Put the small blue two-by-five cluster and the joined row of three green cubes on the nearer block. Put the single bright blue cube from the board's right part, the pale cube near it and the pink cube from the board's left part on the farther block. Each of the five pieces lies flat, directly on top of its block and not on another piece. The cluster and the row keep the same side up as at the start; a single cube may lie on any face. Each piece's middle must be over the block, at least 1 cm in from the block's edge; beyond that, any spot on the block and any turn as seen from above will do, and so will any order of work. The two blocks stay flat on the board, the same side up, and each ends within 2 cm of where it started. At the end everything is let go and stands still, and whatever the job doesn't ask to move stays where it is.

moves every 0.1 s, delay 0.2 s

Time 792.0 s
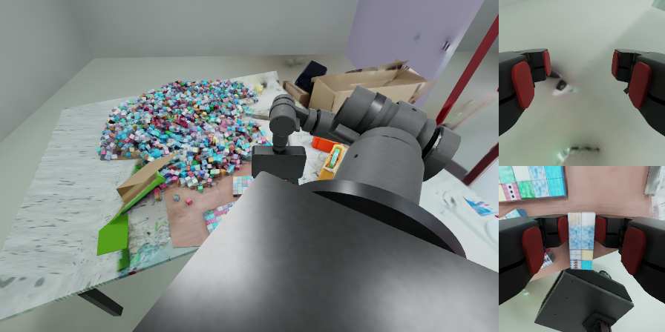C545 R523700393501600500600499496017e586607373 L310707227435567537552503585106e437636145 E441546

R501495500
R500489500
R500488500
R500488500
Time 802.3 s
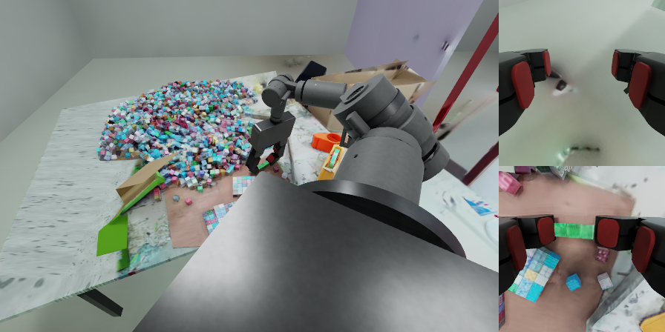C545 R516698447491598515584500554029e581586388 L310708227435567537552503585106e437636145 E441546

R502487498
R502486498
R501488498
R502489498
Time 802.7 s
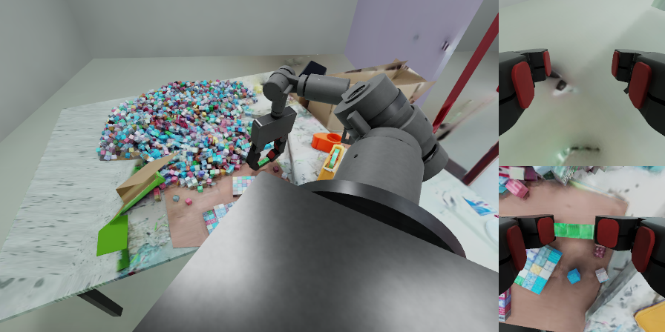C545 R516692446491598515584500554029e582584388 L310708227435567537552503585106e437636145 E441546

R502487498
R501486498
R501489498
R502489498
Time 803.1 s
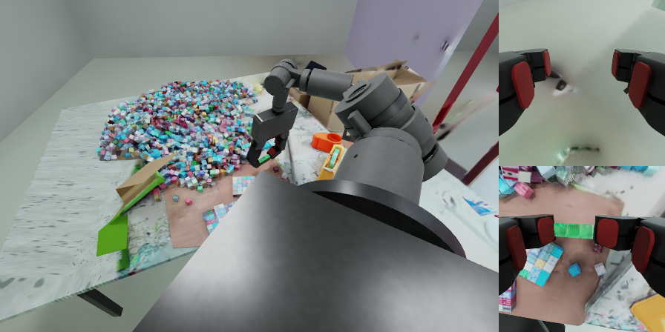C545 R517687445491598515584500554029e583582388 L310708227435567537552503585106e437636145 E441546

R501487498
R501486498
R501488498e503491502
R501494499e502492501
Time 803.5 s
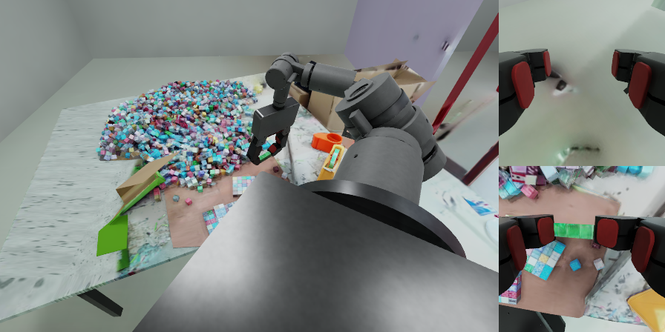C545 R517683444491598515584500554029e584580389 L310708227435567537552503585106e437636145 E441546

hold
hold
hold
R499501499e499501500
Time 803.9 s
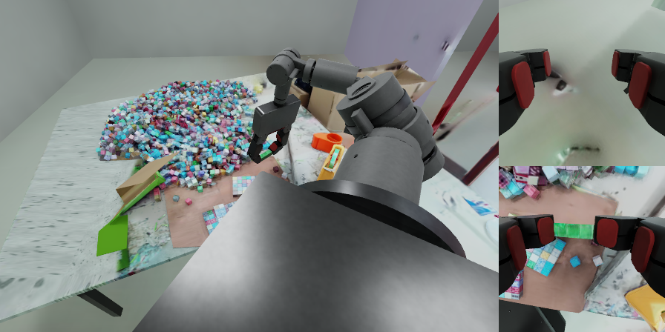C545 R518680444491599515584500554029e584578389 L310708227435567537552503585106e437636145 E441546

R498502495499502500490e497503501
R496504489498504499490e494504501
R494507483497505499490e492506501
R491509478497506499490e490509501
R491510475497507498490e488511501
R490509472497508497490e485512501
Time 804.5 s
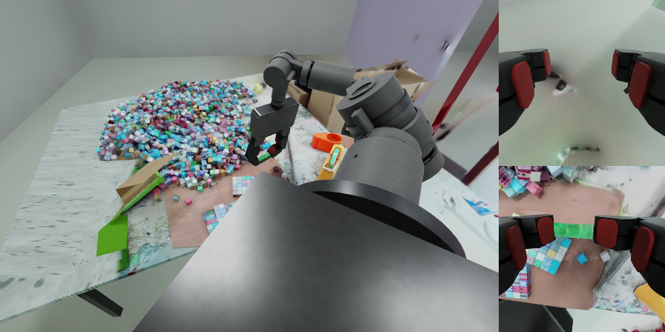C545 R515682438493599512588501547030e582581389 L310708227435567537552503585106e437636145 E441546

R489509469497509497490e483513501
R487509468497510497490e482515500
R488508468498512497490e481515499
R488506467499512497490e481516498
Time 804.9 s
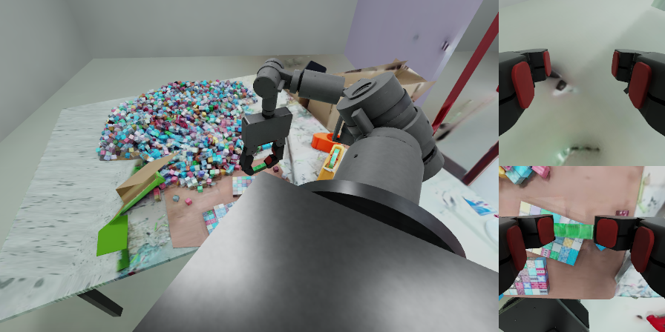C545 R511686425498600508594499534030e575586390 L310708227435567537552503585106e437636145 E441546

R488505467499512497490e480516497
R489503469500513497490e479516496
R488501469501514498490e478516495
R488500471502514499490e479515494
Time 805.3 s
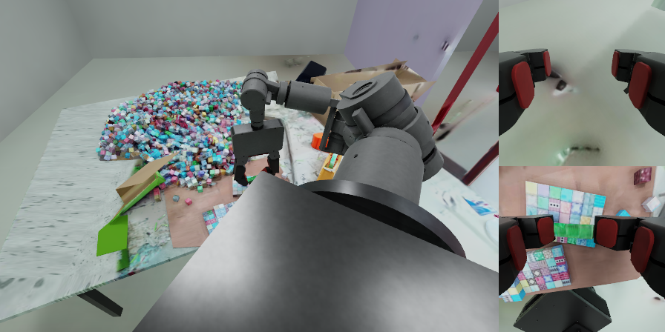C545 R506688411504600506599495516030e567593389 L310708227435567537552503585106e437636145 E441546

R488499473502513499490e479515494
R489497475503513499490e478514493
R489496476504513500490e478513492
R489495479504513501490e480512492
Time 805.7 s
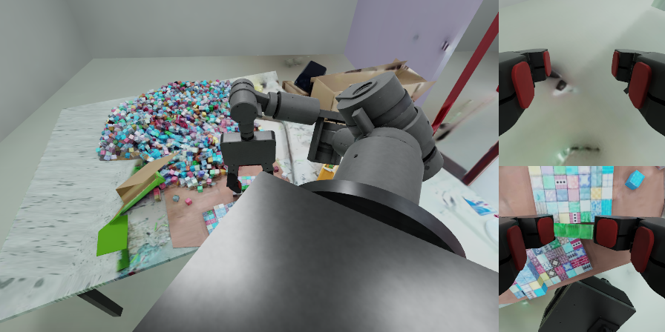C545 R501688401507599508600493497030e559598387 L310708227435567537552503585106e437636145 E441546

R490494482503513501490e481511492
R490494484503512501490e482509492
R490494485503511502490e484508492
R492494487503509502490e487508493
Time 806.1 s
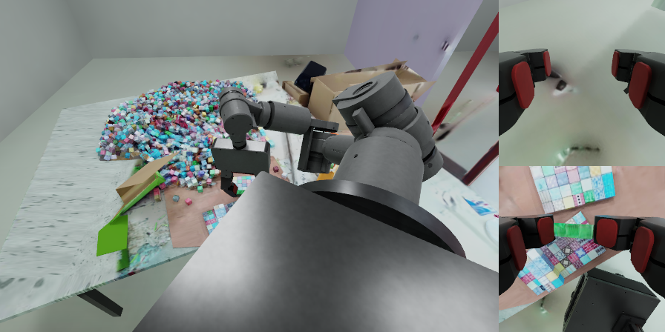C545 R496685392508599512597495476030e550604383 L310708227435567537552503585106e437636145 E441546

R494495489503508502490e489506493
R495496492502506502490e491505495
R496497495501505501490e493503496
R498499497501503500490e495502498
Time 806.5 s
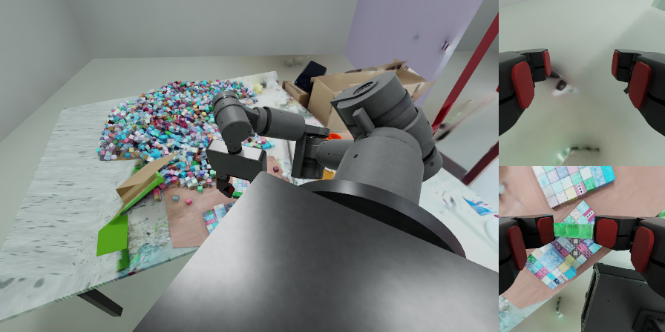C545 R493683387507599515594499465030e545606381 L310708227435567537552503585106e437636145 E441546

Re499501499
hold
hold
hold
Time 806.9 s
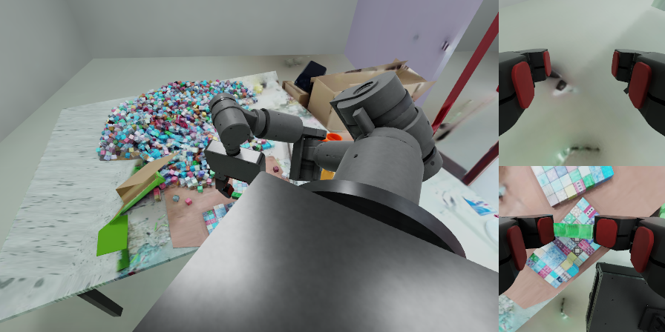C545 R493683386507598516592499462030e543607380 L310708227435567537552503585106e437636145 E441546

hold
R501505500
R502509501
R502511501
R501511501
R501512501
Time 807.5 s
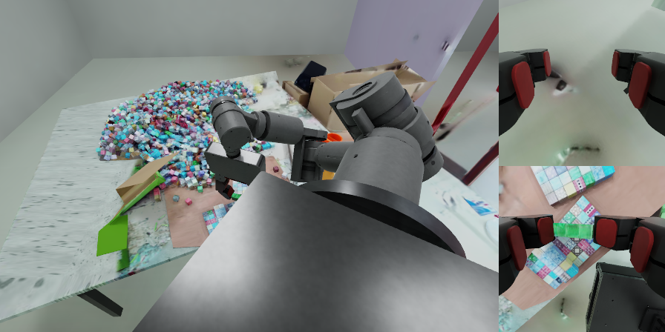C545 R493685386507598516593500462030e545608379 L310708227435567537552503585106e437636145 E441546

R501511502
R501511502
R501511502
R501509502
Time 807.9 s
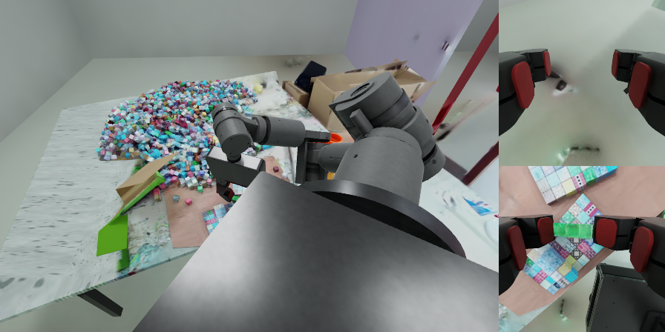C545 R493690386507598516592500462031e547609379 L310708227435567537552503585106e437636145 E441546

R500507501
R500504500
R500503500
R500499500500500500540
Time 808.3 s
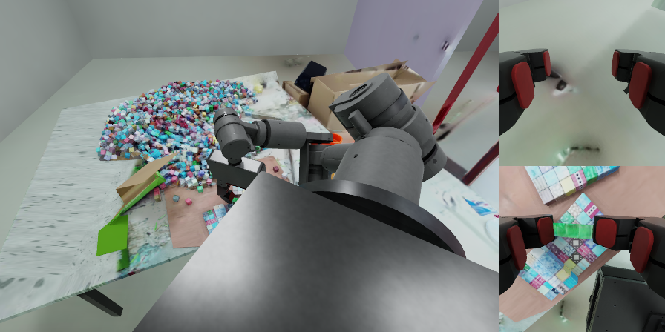C545 R493693387507598516592499462031e548609378 L310708227435567537552503585106e437636145 E441546

R500494499500500500540
R500492499500500500540
R499491499500500500540
R499489498500500500540
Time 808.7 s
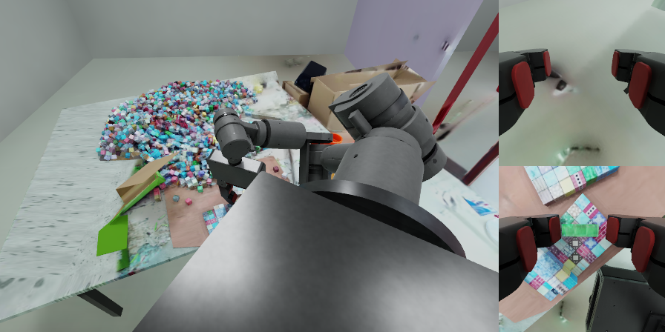C545 R494692387508598516592499462067e548609378 L310708227435567537552503585106e437636145 E441546

R499487497499500500517
R499490498499500500519
R500489498
R500487497
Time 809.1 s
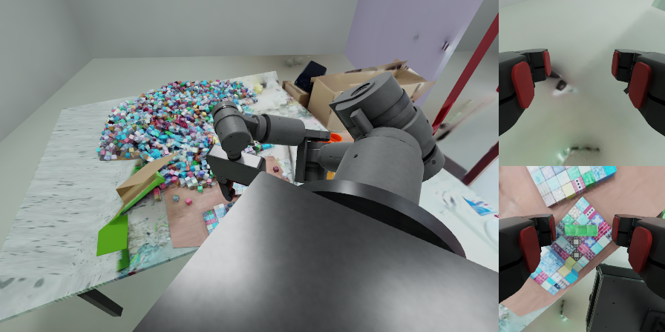C545 R493688387507598516592499462106e546608379 L310708227435567537552503585106e437636145 E441546

R499486498
R499491499
R499497499
hold
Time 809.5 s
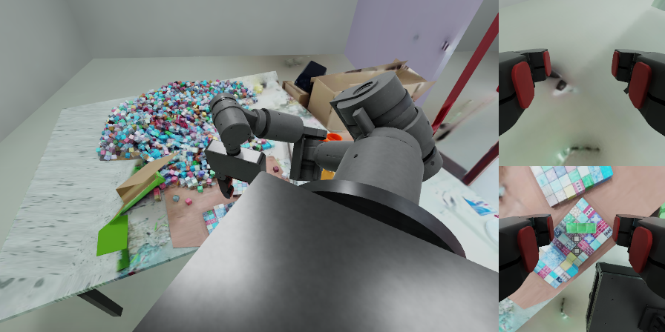C545 R493682386507598516592499462106e544607380 L310708227435567537552503585106e437636145 E441546

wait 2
R503501504500503501500e504501500
R509504514498510501500e513501502
R519507526496519502500e523500503
R528509538495526504500e533501503
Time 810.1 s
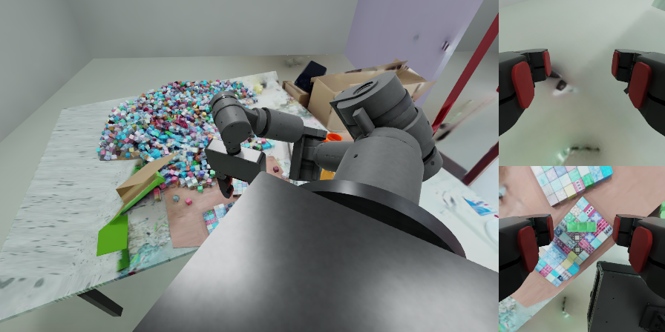C545 R493683387507599514590500457106e547607380 L310708227435567537552503585106e437636145 E441546

R537510546494530504500e539499503
R544509550495532504500e540497502
R548506551496532505500e540496501
R545504545497527505500e535495499
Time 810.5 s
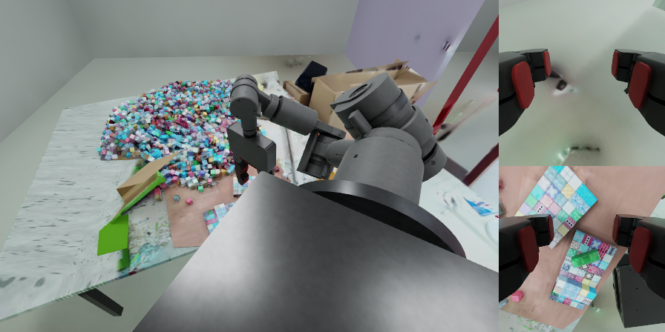C545 R506686403506600504568499427106e558607381 L310708227435567537552503585106e437636145 E441546

R538502535499521504500e526495499
R524500521500513502500e516496499
R510500508500505501500e506498500
R502500502
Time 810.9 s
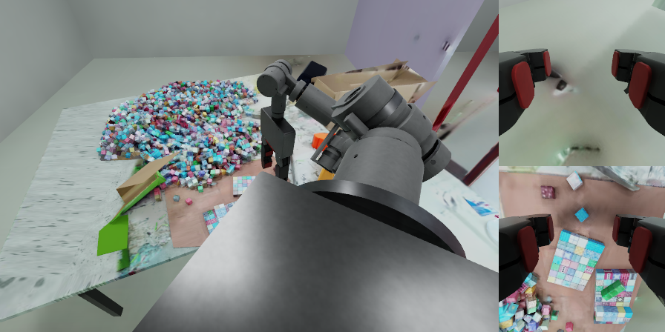C545 R526687422501600500535500406106e572605381 L310708227435567537552503585106e437636145 E441546

hold
hold
hold
R500505499500500500460
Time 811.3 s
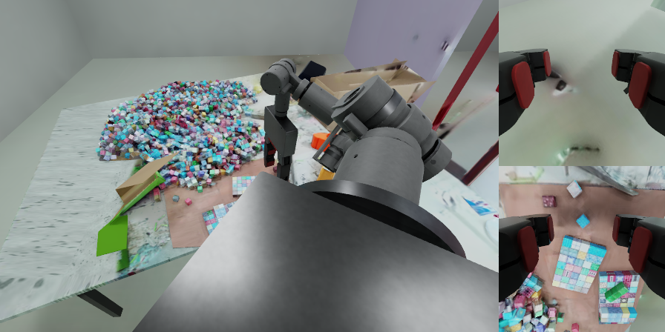C545 R526687422500600500534500406106e573605380 L310708227435567537552503585106e437636145 E441546

R501511499500500500460
R500513499
R499512499500500500505
R499512499500500500492
R500512500500500500506
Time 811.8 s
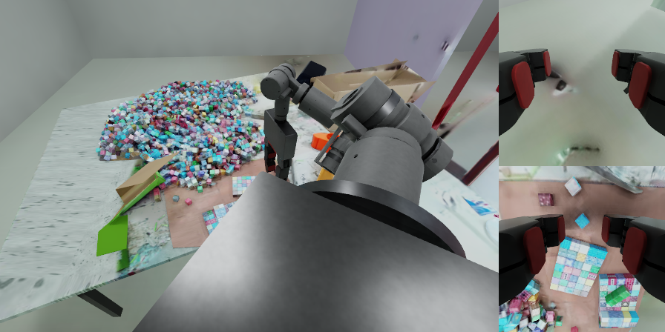C545 R525691421500600500534500406065e574606379 L310708227435567537552503585106e437636145 E441546

R500513501500500500514
R500513500
R500510500500500500506
R500507500500500500513
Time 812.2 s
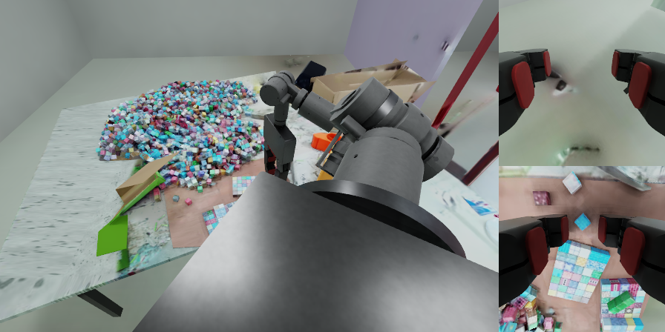C545 R525697421499600500534500406048e574607378 L310708227435567537552503585106e437636145 E441546

R500504500500500500494
R500503500
R500503501500500500496
R500503500500500500481
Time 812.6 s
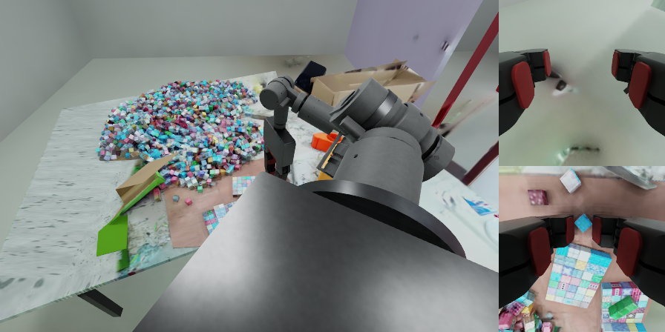C545 R525699421499600500534500406064e574608377 L310708227435567537552503585106e437636145 E441546

R500503500500499500461
R500503500500500500461
R500502500500500499487
hold
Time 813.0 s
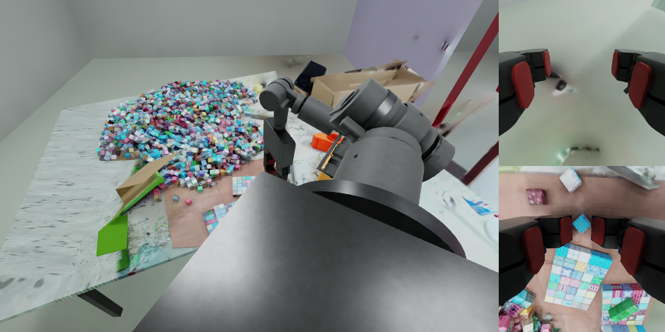C545 R525700421499600500535500406014e574608377 L310708227435567537552503585106e437636145 E441546

R500494500
R500488500
R500489500
R500488501
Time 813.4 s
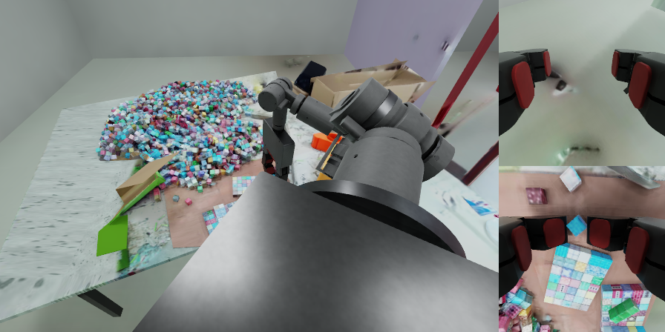C545 R524699421500600500535500406003e573608377 L310708227435567537552503585106e437636145 E441546

R501487500
R500489500
R500489500
R500486500
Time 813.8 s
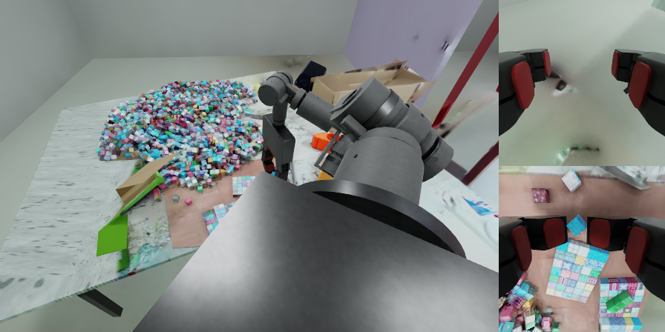C545 R525695421500600500535500406003e573607379 L310708227435567537552503585106e437636145 E441546

R500488500
R500494500
hold
hold
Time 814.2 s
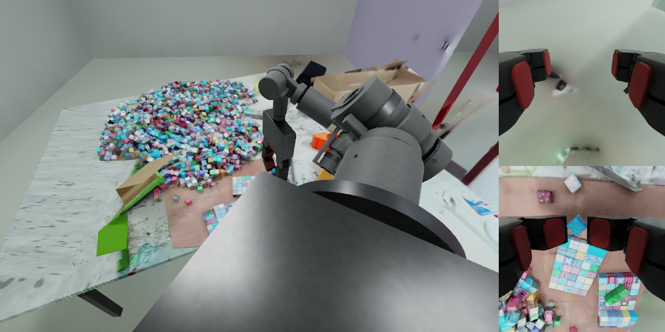C545 R525690421500600500535500406003e572606380 L310708227435567537552503585106e437636145 E441546

hold
R482502498499500501498e487501503
R443504493e456499509
R416497494e433493513
R430491498501499500498e443489510
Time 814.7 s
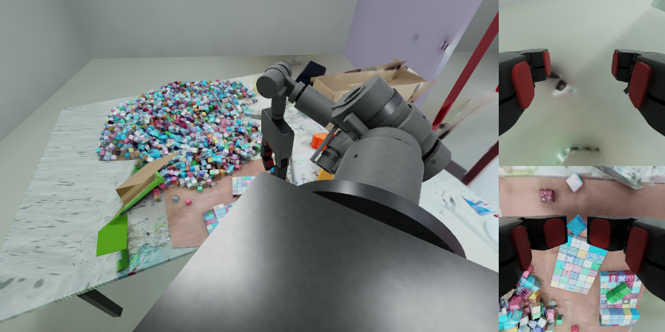C545 R517691420501600499534499406003e565605382 L310708227435567537552503585106e438636144 E441546

R467494500e474493504
R493498501
hold
hold
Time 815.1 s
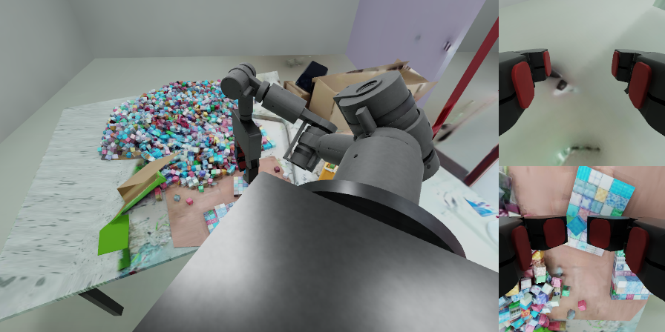C545 R495689419499600500536500407003e550603384 L310708227435567537552503585106e437636145 E441546

hold
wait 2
R501505500
R502510500
R503512500
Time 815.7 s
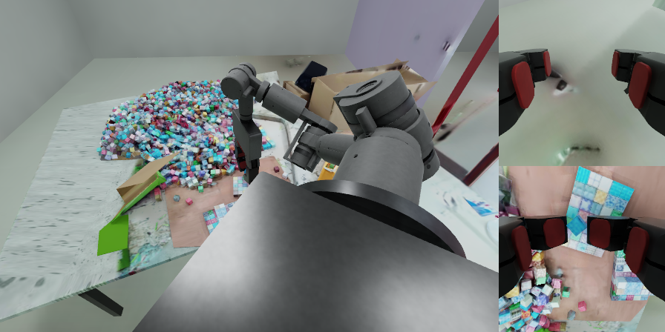C545 R496689419500600499536500407003e550603384 L310708227435567537552503585106e437636145 E441546

R503512500
R501509500
R500507500
R500504500
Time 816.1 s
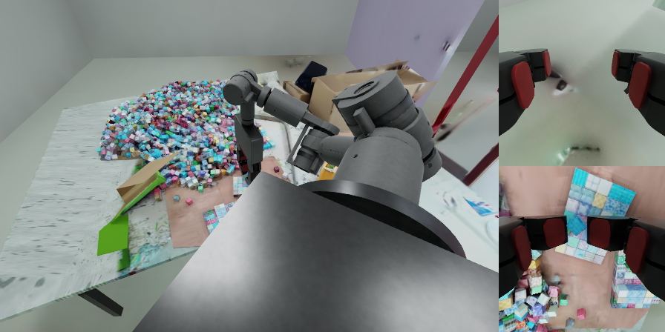C545 R498693419500600499536499407003e551604383 L310708227435567537552503585106e437636145 E441546

R500502500
R500498500500501500540
R500494500500501500540
R500492500500500500540
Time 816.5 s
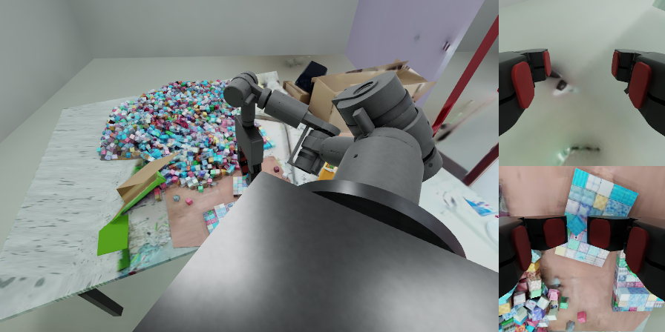C545 R498695419500600500535500406025e552605383 L310708227435567537552503585106e437636145 E441546

R499491500500500500540
R499489500500500500540
R500487500500500500528
R500489500500500500511
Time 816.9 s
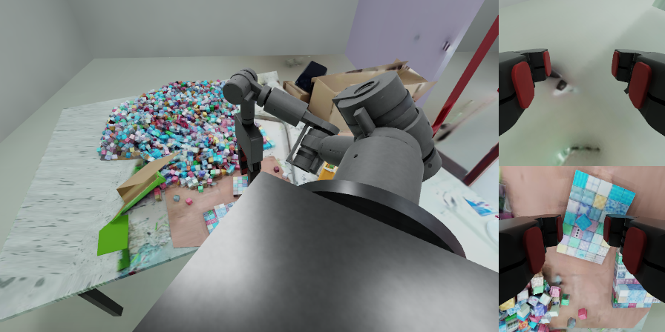C545 R498691419500600500535500406098e551604384 L310708227435567537552503585106e437636145 E441546

R500489500
R500487500
R499485500
R499491500
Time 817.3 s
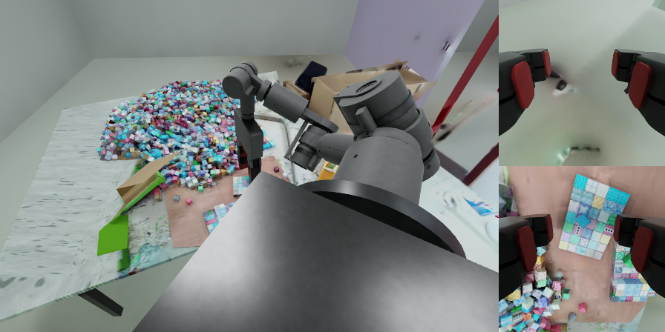C545 R498687419500600500535500406106e550603385 L310708227435567537552503585106e437636145 E441546

R500497500
hold
hold
hold
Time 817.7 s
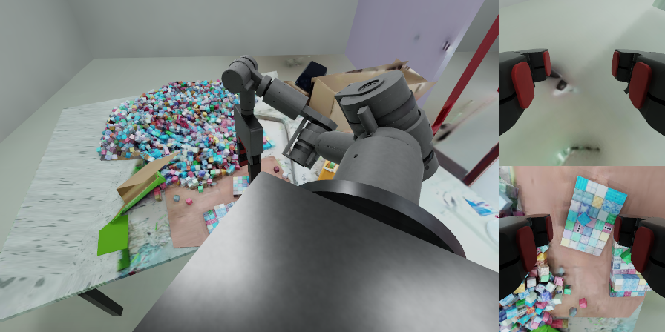C545 R497684419500600500535500406106e552602385 L310708227435567537552503585106e437636145 E441546

R508503502499501500500e507502499
R530508507498506501500e523506497
R557513514498511501500e541510493
R577512520499515500500e552508490
R585507523501516499500e554504489
R575500521502513499500e545500490
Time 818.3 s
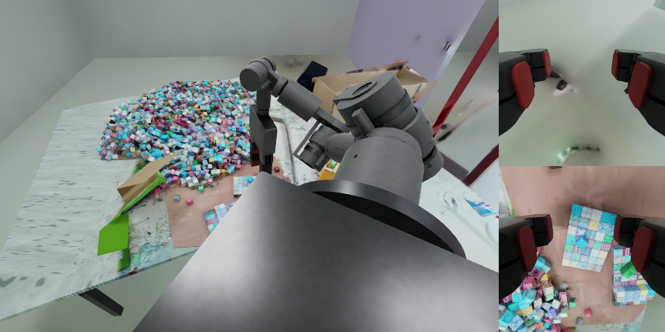C545 R518688424498600497521497402106e563604383 L310708227435567537552503585106e437636145 E441546

R551498514502508499500e529498493
R521499506501503499500e511498498
R504499502
hold
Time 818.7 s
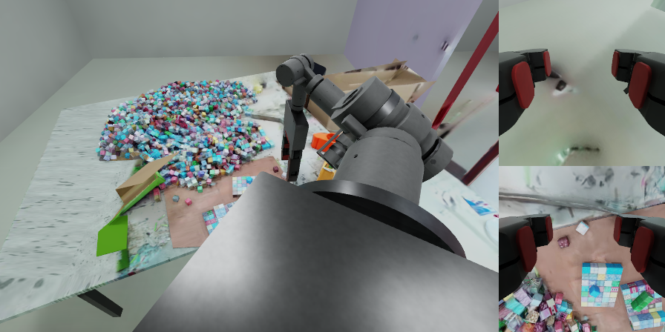C545 R542687431500600500507500400106e577604380 L310708227435567537552503585106e437636145 E441546

hold
hold
hold
R497498491498502500500e499500500
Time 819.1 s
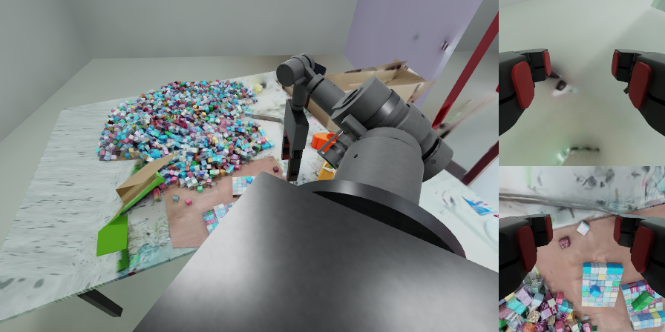C545 R541687431500600500507500400106e577604380 L310708227435567537552503585106e437636145 E441546

R491493473495509500500e498500500
R489488462493514500500e498501500
R493490469495511500500e499501500
R497496486498504500500e500501499
R499499497
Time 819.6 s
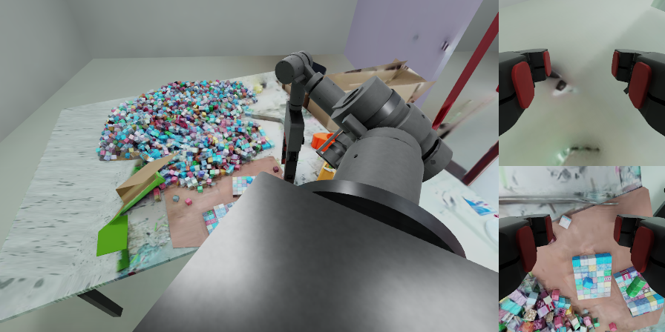C545 R537683419499600493493493401106e577604380 L310708227435567537552503585106e437636145 E441546

hold
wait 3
R501506499
R501512498
R500513498
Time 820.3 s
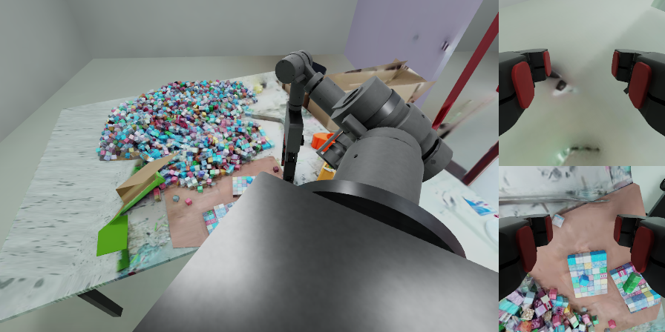C545 R537684418499600492492492401106e577604380 L310708227435567537552503585106e437636145 E441546

R499513498
R499513498
R500514499
R500510500
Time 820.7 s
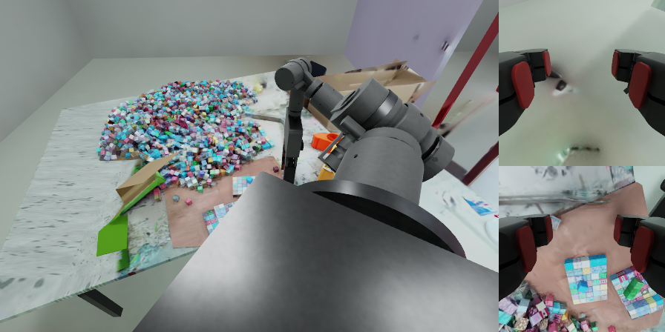C545 R537689417499600492492492401106e578606378 L310708227435567537552503585106e437636145 E441546

R500507499
R500505499
R500504500
R498502496
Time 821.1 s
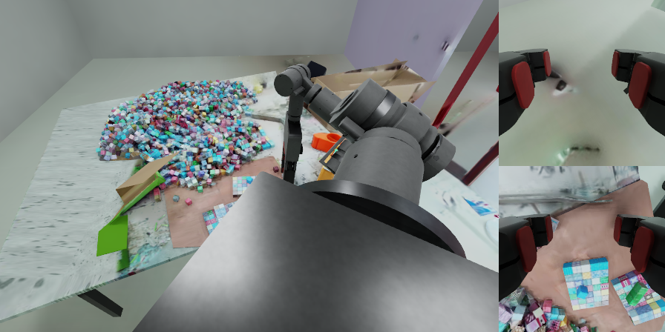C545 R537693417499600492492492401106e579607376 L310708227435567537552503585106e437636145 E441546

R497500490
R497500488
R497500488
R496500489
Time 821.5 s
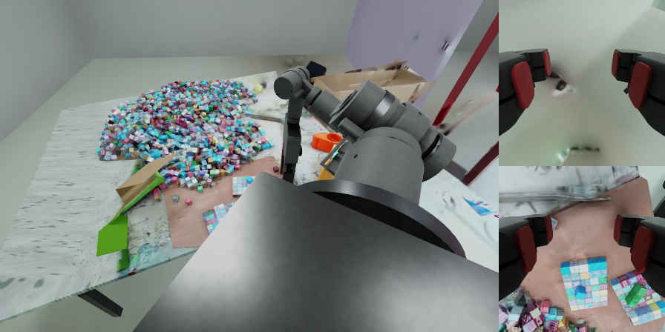C545 R536693414499600493492493401106e579609375 L310708227435567537552503585106e437636145 E441546

R496501488
R496501488
R496500489
R497500489
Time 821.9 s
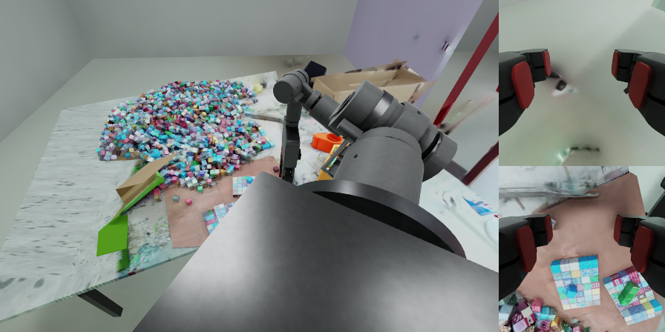C545 R534694410499600493492493401106e579611373 L310708227435567537552503585106e437636145 E441546

R497500488
R496500489
R496500490
R498500493
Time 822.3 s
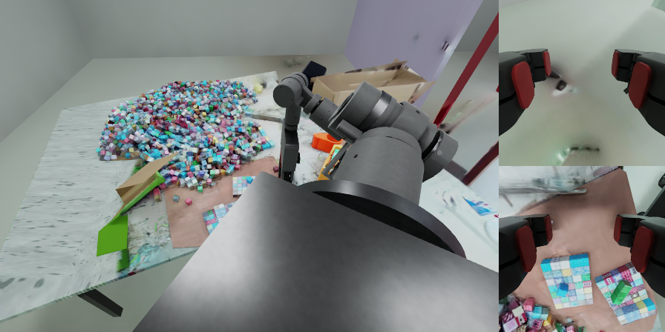C545 R533693405499600493492493401106e579612371 L310708227435567537552503585106e437636145 E441546

R500494497
R500488500
R500490501
R499490501
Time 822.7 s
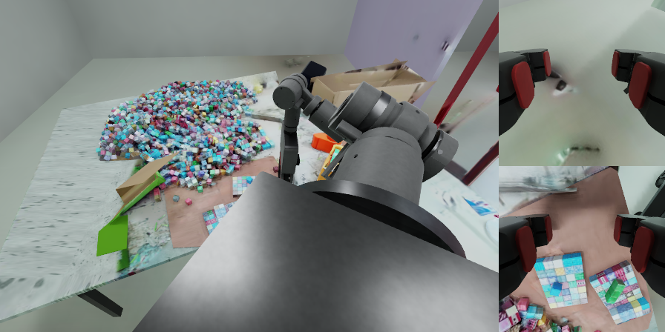C545 R532692402499600492492492401106e579613371 L310708227435567537552503585106e437636145 E441546

R500488500
R500486501
R500486501e503489509
R500492501e505491507
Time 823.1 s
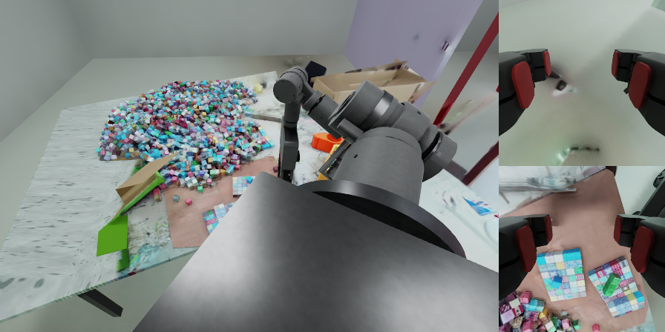C545 R532688402499600492493492401106e578611373 L310708227435567537552503585106e437636145 E441546

R500497501
R500499500
hold
hold
